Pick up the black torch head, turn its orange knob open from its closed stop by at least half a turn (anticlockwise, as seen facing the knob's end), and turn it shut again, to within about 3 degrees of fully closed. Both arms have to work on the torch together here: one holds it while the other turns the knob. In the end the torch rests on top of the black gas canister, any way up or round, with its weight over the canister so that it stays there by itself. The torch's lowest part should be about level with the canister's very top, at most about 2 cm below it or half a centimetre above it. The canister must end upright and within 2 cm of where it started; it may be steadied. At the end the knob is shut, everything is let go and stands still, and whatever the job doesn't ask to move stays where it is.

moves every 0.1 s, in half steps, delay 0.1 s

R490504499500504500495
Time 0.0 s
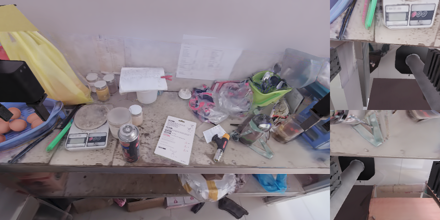C548 R631583315498600497600502506080e645561249 L418579306501600501600499508080e421561238

R482506499500506498495 L504504498
R454514499500512500492 L504504498
R432520500500520500494 L502502498
R412526498500524500492
R400530498502526500494
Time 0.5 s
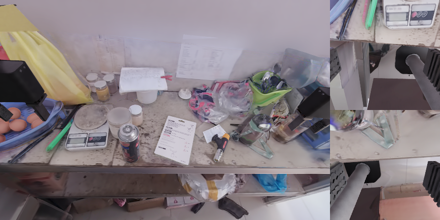C548 R621586315498600498600501493069e635563248 L418579306501600502600499508080e421561238

R396530495502526500492e429506481
R396530495500526500494e431502484
R398532498500526500492
R396532495500526500494
R396530493500526500492
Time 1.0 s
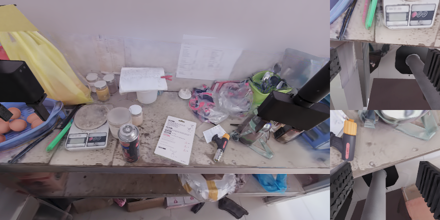C548 R595595315499600500594501466057e615564243 L418579306501600502600499508080e421561238

R396530495500526500494
R406526496500524500500e452488493
R418522497500520500500e470488500
R448514499500512498500
R470508498500508500500
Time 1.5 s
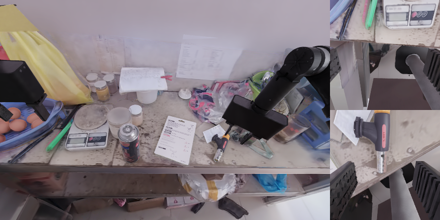C548 R572603315499600500584500446051e601561240 L418579306501600502600499508080e421561238

R486504499e508500506
Re515500509
R506498502
R506498502
R504500502
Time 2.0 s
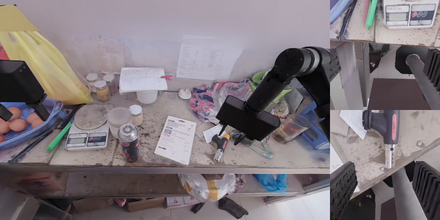C548 R567604314499600500583501444051e599560240 L418579306501600502600499508080e421561238

hold
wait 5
R500508498
R502518496
R501540490500500500495
R501560486498500500495e533516488
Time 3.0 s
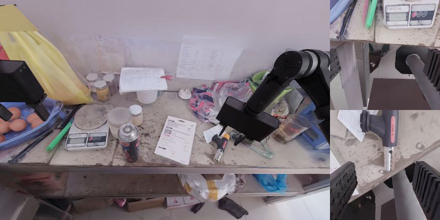C548 R567606314499600501582501443050e600561239 L418579306501600502600499508080e421561238

R501572482498498500495e537518488
R507578488
R503572488498500498495
R501562492498500500495
R500544494e518506499
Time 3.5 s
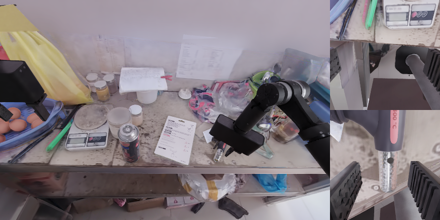C548 R567624312499600500583501444042e605565235 L418579306501600502600499508080e421561238

R502532496e520504503
R504520500
R502510498
hold
hold
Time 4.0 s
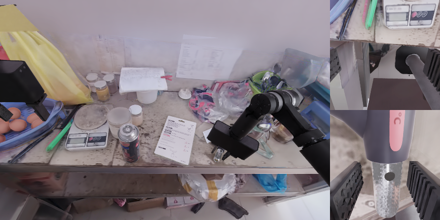C548 R567631311499600500583501444041e608565235 L418579306501600502600499508080e421561238

hold
hold
R500500500500500500460
R500500500500500500460
R500500500500500500476
R500500500500500500480
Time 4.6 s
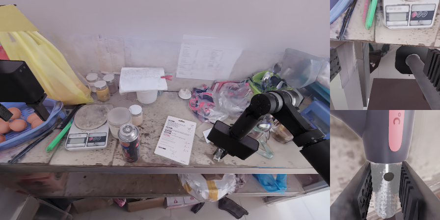C548 R567631311499600500583501444021e608565235 L418579306501600502600499508080e421561238

R500500500500500500480
R500500500500500500480
R500494500
R500488500
R500468496
R501448492
R499430488502498498490
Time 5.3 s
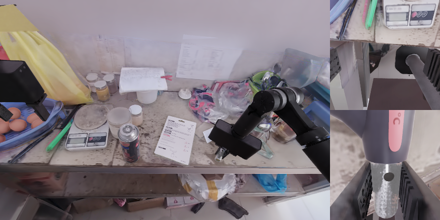C548 R568626310499600499583500444021e608565235 L418579306501600502600499508080e421561238

R499418484504496496490e514500507 Le516500501
R493422488513488489490e517498509 Le518500501
R492430494521480479490 L504500500
R486440499528468472490
R479446509534460464490 L502500500
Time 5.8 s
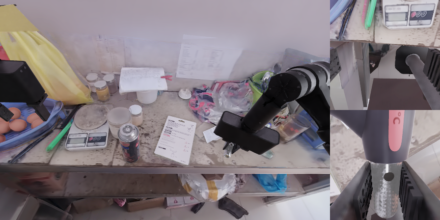C548 R567607307511599511588495454021e610565237 L419579306501600502600499508080e423561238

R475450512536458462490 L518496505505508490495
R473450516537456460490 L533494510509516483495
R471450518535454460490 L557490516516524473494
R473448522532454462490e517478541 L579486521520530465495
R473450522533456460490e519478543 L589484524523532459494
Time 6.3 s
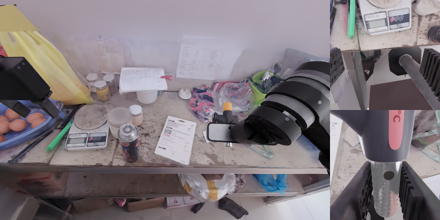C548 R561594311532580551595471486021e613562243 L428577309518598509598483492072e426561238

R474450526535456458490 L595482522527536458500
R474450526533456460490 L595480520531536458495
R474450526533456460490 L595480518531534460500
R474450528535456460490 L595480516534530462494
R474450526533456460490 L599480514539528460495
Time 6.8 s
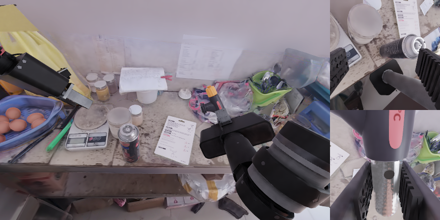C548 R554581317529550582580441507021e618557252 L452572315555581520579458455065e433563234

R474452526533456458490 L600478508540524462494e517524449
R476450529535458458490 L600478504542522465495e510526444
R478450527535458458490 L600480500548518469494
R476452527533458458490 L600476500550512469495
R478452529533458458490 L607474495550510469494e530522430
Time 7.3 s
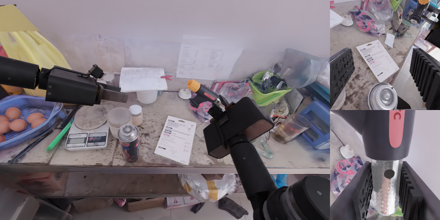C548 R546567325499510599542410510021e631547265 L481563319585541533548466419053e441570220

R478450527535458458490 L607472491552506473495e518520431
R484456525532464462490 L595480486547502479500
R487460523526470468490 L585478489541500481500
R489472517517480477490 L559486492527500486500e498508468
R495482512513488487490 L536492496515498491500e467512480
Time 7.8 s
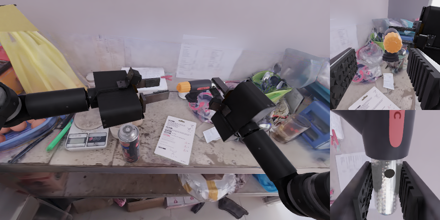C548 R540557330466490594510401494021e643532277 L504555317592506540540496408048e451573206

R498490504506494494490 L516502495508500499500
R502496502 L502506498
hold
hold
hold
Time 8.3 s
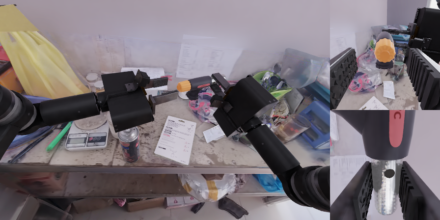C548 R539554332461487591505401488021e645528280 L509553317592499540540500408047e446574204

hold
L504502502
L510502503
L522502507500500500495e465504508
L533500512500500500495e455504513
L536508506500502502493
L533504512500502502494
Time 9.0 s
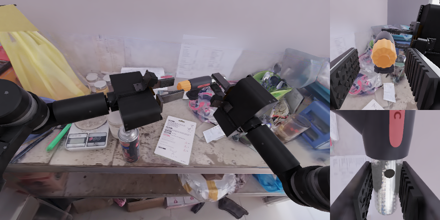C548 R539554332461487591505401488021e645528280 L514554318591499541541500409042e441575205

L525500510e473498518
L518496507e457500515
L506506500500500502495
L500502500500500500495
L500500500500500500490
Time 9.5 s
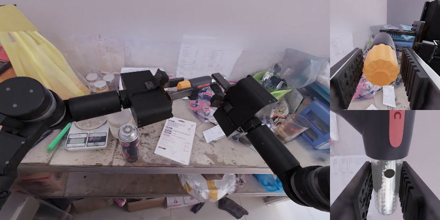C548 R539554332461487591505401488021e645528280 L519554320592499540540500408034e438574208

L500500500500500500490
L500500500500500500490
L500500500500500500490
L500500500500500500490
L500500500500500500495
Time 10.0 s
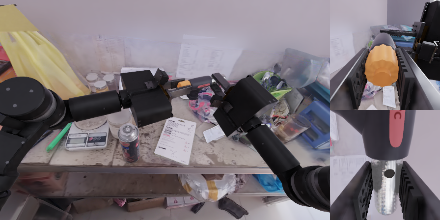C548 R539554332461487591505401488021e645528280 L519554321591499540540500409023e438574208

L500500500500500500495
L500500500500500500495
L500500500500500500505
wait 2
L500500500490500495500
L500500500481500491500
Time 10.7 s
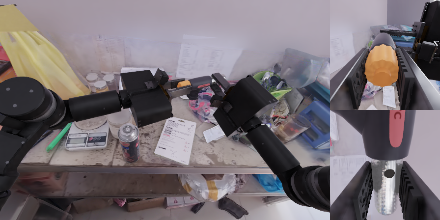C548 R539554332461487591505401488021e645528280 L519554321591499540540500409023e438574208

L500500500459500481500e484500503
L500500500438500474500e482500505
L500502500424502469500
L500500500414500463500
L500498500412500460500
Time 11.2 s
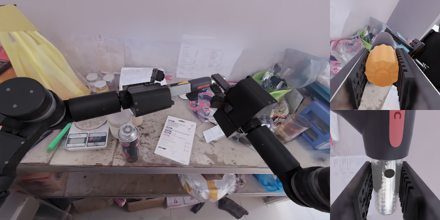C548 R539555331460488591504401488021e645528280 L519555320592500540534449421023e437574209

L500496502414500461500e496500502
L500498502412500462500e484500503
L500504498412500464500
L500500500412500462500
L500498500412500460500e500500502
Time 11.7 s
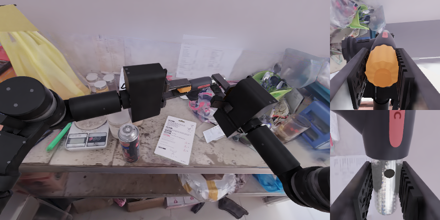C548 R539555332461488591505401489021e645528280 L519555320592500540499400501023e440574208

L500498502414500463500e488500501
L500502500414500465500
L500500500412500462500
L500496502414500461500e498500502
L500498502412500460500e486502503
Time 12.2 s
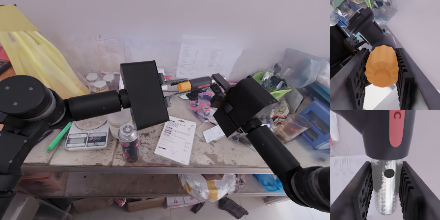C548 R539554332461487591505401488021e645528280 L519554320592499540467443575023e443574208

L500504498412502462500
L500502500424500467500
L500498502434500472500e490500501
L500498500455500481500e468502506
L498504498475500490500
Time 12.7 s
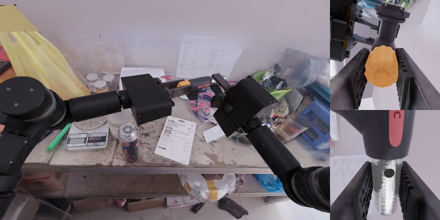C548 R540555332461487591505401488021e645528280 L519555320591499540460517590023e442574208

L500502500488500495500
Le488500503
Le486500503
hold
hold
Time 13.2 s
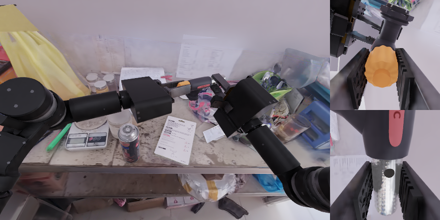C548 R540555332461488591504401488021e645528280 L519555320591499541461528588023e438574208

hold
L500500498510500505500
L500500500519500509500
L500500500545500519500e461500510
L500500500566500528500e451500511
L498506498578500537500
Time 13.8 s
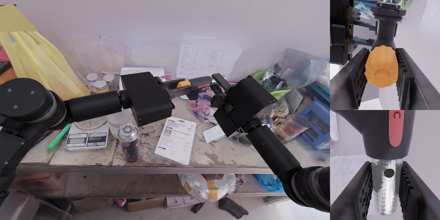C548 R540555332461487591505401488021e645528280 L520554321591499541459508591023e435574209

L498502500590500540500
L500500498592500540500
L498502500590500540500
L498502500590500540500
L500502500592500540500
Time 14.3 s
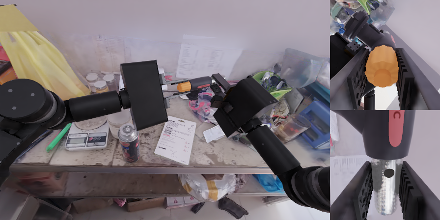C548 R540555332461488591505401489021e645528280 L519555321591499540473424559023e427574211

L500502498592500540500
L500502500592500540500e496500500
L500500500592500540500e500500500
L500500500592498540500
L500500500592498540500
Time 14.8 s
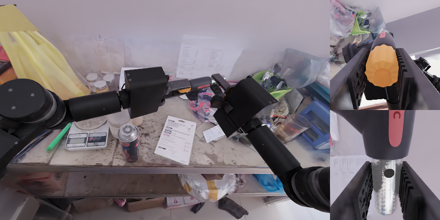C548 R540555332461488591504401488021e645528280 L519555321592499540515408465023e423573212

L500500500592500540500
L500502500590500540500
L498502500590500540500e498500502
L500502498582500535500e502500500
L500498500572500531500
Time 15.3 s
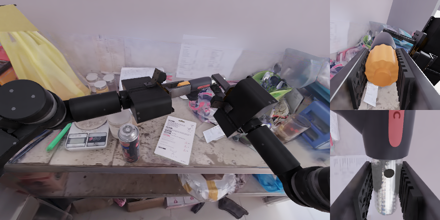C548 R540555332460488591504401488021e645528280 L519555321592500540539480410023e420573213

L500500500547500521500
L500502500525500512500
L500500500514500505500
hold
hold
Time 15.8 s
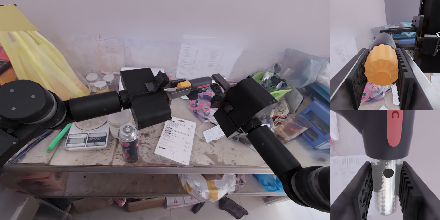C548 R540555332461487591505401488021e645528280 L519554321591499540540516410023e419572214

hold
L500500500500500502517
L500500500500500500517
L500502500500500500506
hold
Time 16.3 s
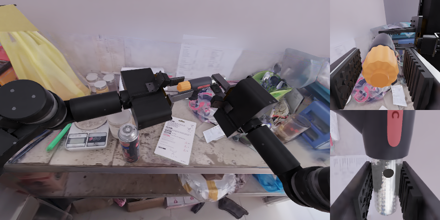C548 R540555332461488591504401488021e645528280 L520554320592499540540516410039e419572213

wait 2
L490500495500500500508
L482500493500500500508
R496502498 L459504483498500500500
R490502497 L435510476
R468504492500498498490 L410522468494498498500
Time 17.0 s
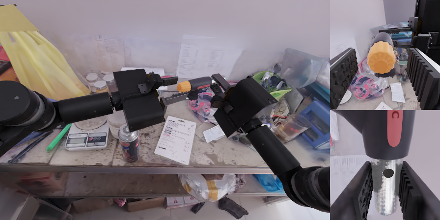C548 R539555331461488591504401488021e644529279 L514555318592499540539515409047e415572210

R451508485500496494490 L394530463492496497500
R425512475501496492490 L386540463490496497500
R408516470501496492490 L384544463488496497500
R398516465499494492490 L384544463488496497500e466494432
R398514465499494492490 L384546463490496497500e476494434
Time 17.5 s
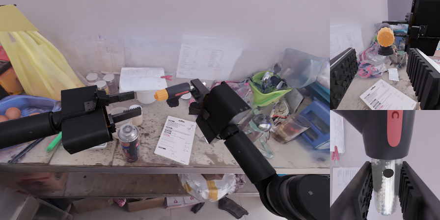C548 R523558327457490590498401488021e631532278 L486562308591499542542507409047e401571195

R398514467501494492490 L392552467492496497500
R400514468501494492490 L406562466492498499500
R414518470501496492490e434528464 L428562473494498500500
R428522473500496494490e446532461 L445562479e508502476
R457530483 L465546486e511504485
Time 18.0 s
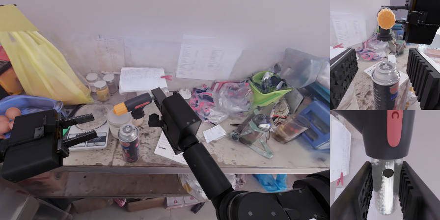C548 R498563319452493588490401487021e613537272 L462576299590500543543501410047e395570183

R475530488 L480526493
R488522495 L490512495
R496512498 L496504500
R500506498e509516487
Re509514489
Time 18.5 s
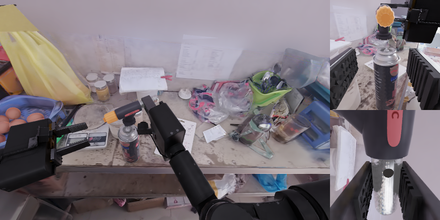C548 R494568318452494588489401487021e607540267 L458581298590500543543501410047e397570181

hold
hold
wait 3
R500504500
R498506498
R496508494
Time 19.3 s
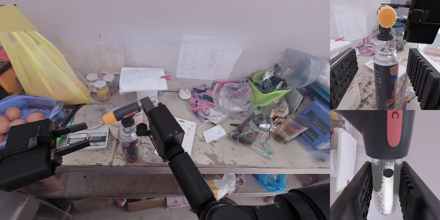C548 R493568317452494587490401487021e608542265 L458581298590500543543500410047e397570181

R496512494
R496514496e503522480
R496516496e504524476
R502520498
R500516498
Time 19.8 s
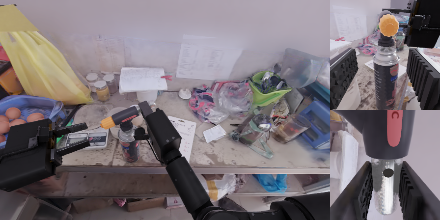C548 R492571316451493587490401487021e607546262 L458581298590500543543500410047e397570181

R500512500
R500510500
R500508500e507516484
R500506498e509518483
R500504498
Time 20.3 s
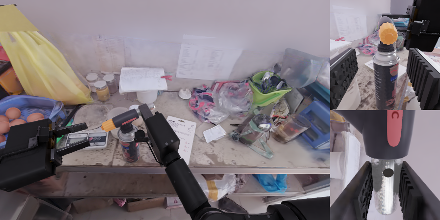C548 R492574316451493587490401487021e607548260 L458581298590500543543500410047e397570181

hold
hold
hold
R500500500500500498528
R500500500500500498528
R500500500500500500519
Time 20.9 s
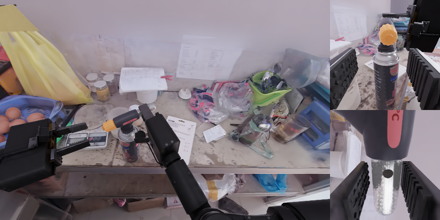C548 R492574316452494587489401487038e608549259 L458581298590500543543500410047e397570181

hold
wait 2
R504500494500500500506
R507500486500500500506
R516502471500500500508
R523502457500500500506
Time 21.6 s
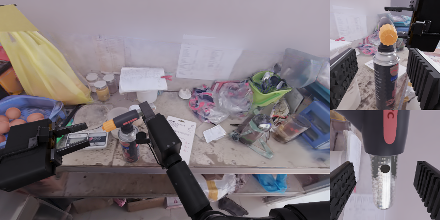C548 R493574314452494588490401487056e609550258 L458581298590500543543500410047e397570181

R525502453e533526480
R525502453e534526476
R522508467
R513504481
R505502490
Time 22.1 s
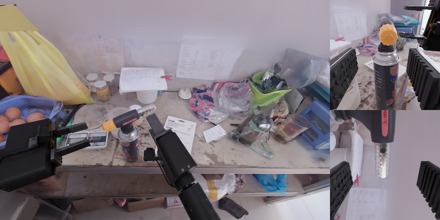C548 R498574304452494587490401487060e615554255 L458581298590500543543500410047e397570181

R500502496
hold
hold
hold
hold
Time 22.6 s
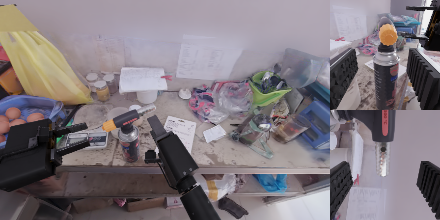C548 R499574303452494587490401487060e615554254 L458581298590500543543500410047e397570181

hold
hold
hold
hold
hold
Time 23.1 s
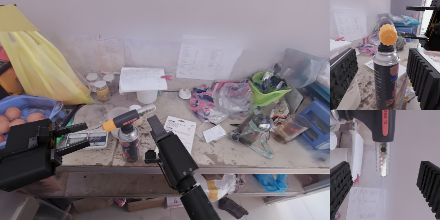C548 R499574303452494587489401487060e615554254 L458581298590500543543500410047e397570181

hold
hold
hold
hold
hold
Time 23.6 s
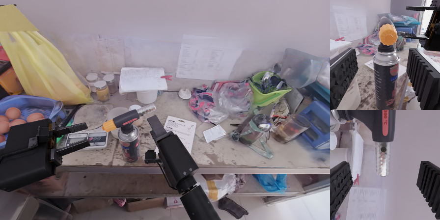C548 R499574303452494587489401487060e615554254 L458581298590500543543500410047e397570181

done
